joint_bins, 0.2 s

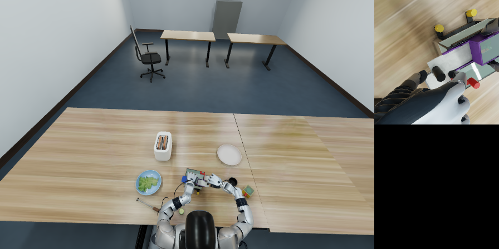R joints -38 -51 30 22 -51 -45 -2, 332 -106 118, 15 26 -95, 49 82 30, 34, tips 8 75 135, 9 124 135, -5 80 89, -20 82 88, -33 86 82. L joints -42 11 -46 0 76 41 -57, 345 6 115, 6 -11 -99, 99 -13 7, 46, tips -7 71 134, -9 132 132, 7 81 87, 20 83 85, 34 87 79. Camera -50 65 1147, 68 1 -74, 6 -100 3

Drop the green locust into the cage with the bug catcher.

125 123 124 121 142 127 143 105 128 127 128 128 128 128 128 128 128 128 128 128 128 128 128 128 128 128 128 128 128 128 83 128 128 128 128 128 128 128 128 128 128 128 128 128 128 128
